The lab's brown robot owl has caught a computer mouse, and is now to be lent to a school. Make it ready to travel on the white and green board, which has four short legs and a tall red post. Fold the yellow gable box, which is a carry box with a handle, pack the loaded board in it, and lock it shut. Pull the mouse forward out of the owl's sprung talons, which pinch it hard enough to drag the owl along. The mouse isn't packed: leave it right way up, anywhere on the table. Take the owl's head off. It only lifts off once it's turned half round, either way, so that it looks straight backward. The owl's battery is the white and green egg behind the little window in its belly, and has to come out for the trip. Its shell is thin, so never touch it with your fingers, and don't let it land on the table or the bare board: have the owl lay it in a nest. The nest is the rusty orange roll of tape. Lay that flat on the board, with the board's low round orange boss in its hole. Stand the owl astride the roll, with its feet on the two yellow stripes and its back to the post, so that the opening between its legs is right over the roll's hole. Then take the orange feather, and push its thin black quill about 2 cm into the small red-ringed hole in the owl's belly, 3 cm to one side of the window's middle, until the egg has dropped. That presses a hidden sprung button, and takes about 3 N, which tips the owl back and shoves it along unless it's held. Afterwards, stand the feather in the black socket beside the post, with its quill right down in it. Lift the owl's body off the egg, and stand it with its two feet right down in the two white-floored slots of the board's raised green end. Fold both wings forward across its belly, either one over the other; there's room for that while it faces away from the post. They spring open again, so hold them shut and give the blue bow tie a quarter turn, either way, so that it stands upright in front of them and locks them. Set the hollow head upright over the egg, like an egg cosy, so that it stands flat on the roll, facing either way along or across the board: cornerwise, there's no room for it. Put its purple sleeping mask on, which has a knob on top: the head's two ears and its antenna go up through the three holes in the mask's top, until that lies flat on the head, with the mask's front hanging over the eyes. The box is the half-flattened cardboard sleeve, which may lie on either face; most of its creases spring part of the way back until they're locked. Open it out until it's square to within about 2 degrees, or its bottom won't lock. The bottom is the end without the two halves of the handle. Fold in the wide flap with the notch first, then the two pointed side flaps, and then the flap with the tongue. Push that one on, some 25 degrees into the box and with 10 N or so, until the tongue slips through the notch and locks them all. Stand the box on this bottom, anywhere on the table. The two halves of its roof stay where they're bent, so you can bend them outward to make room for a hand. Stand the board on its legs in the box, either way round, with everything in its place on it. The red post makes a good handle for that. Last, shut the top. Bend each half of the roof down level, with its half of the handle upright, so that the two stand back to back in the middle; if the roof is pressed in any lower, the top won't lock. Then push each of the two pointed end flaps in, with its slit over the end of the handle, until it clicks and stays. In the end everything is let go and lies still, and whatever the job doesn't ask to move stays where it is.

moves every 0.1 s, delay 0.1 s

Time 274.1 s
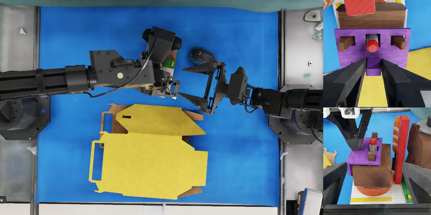C589 R520650269405516526526501597064 L496653272501600502595500469015

L499507500
L498504500
L498504500
L498504500
L498504500
L498504500
L498504500
L499504500
L498504500
L498504500
L499503500
L499503500
L498504500
L498504500
L499503499
L498504500
L498502500
L498501500
L498501500500500501520
L499501499500500501520
